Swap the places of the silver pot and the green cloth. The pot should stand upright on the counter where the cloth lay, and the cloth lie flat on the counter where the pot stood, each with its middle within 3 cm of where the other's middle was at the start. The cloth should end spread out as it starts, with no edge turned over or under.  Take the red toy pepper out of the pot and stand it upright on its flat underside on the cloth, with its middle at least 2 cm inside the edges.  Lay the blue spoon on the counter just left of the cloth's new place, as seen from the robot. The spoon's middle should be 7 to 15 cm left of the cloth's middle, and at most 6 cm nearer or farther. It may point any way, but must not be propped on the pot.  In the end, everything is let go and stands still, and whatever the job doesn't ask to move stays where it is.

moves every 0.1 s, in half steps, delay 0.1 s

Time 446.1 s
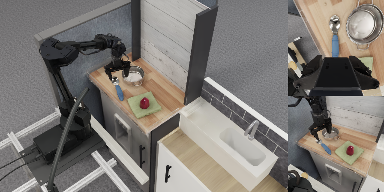C547 R477707468501600500405501470056

done
